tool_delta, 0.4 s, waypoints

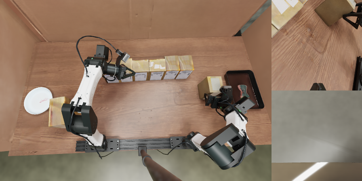R 457 811 245, -7 66 75, 100 8 2, 93. L -22 671 325, 90 44 4, 35 -65 -67, 0. Camera 908, -1 95 32, 100 1 0

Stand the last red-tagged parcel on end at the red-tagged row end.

R532507498492466492501 L500500500500500500500
